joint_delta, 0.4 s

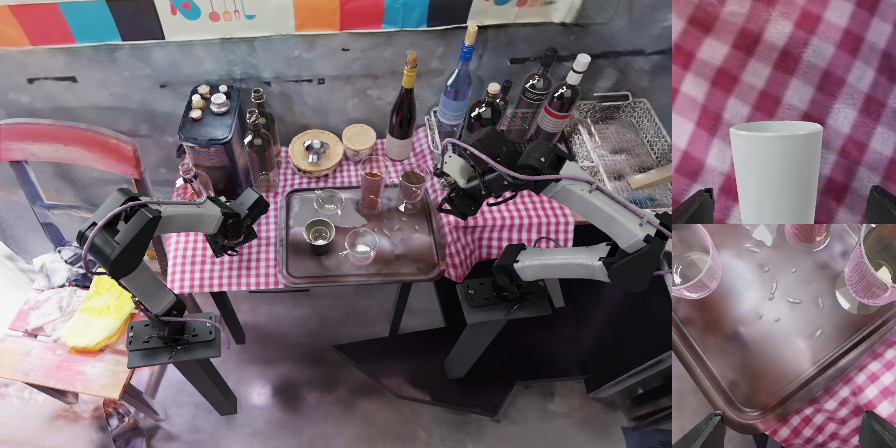R joints 47 49 60 -70 -1 -2, 138 -251 232, 36 39 -85, 75 -66 1, 52. L joints -47 87 39 -31 -26 -70, 229 259 32, 43 16 -89, 41 -91 3, 61. Camera -446 76 1081, 54 -7 -84, -13 -99 0

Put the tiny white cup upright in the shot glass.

R500500500500500500499 L513537493522496513499
